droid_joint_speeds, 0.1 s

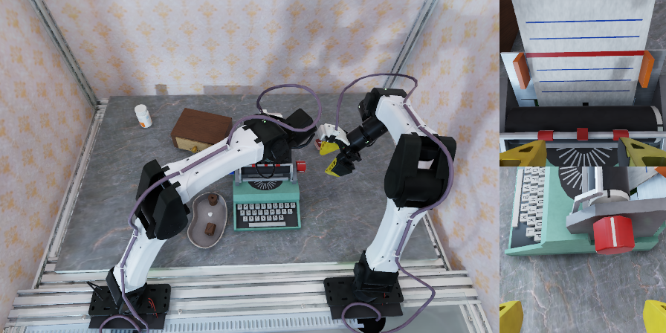R joints -7 111 93 -86 -38 -99, 328 -239 154, -12 64 -76, 99 0 -16, 70. L joints -54 124 123 -68 -29 -51, 335 -66 196, 57 0 -82, 0 -100 -1, 37. Camera -161 14 866, 56 -3 -83, -4 -100 1

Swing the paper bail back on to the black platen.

done
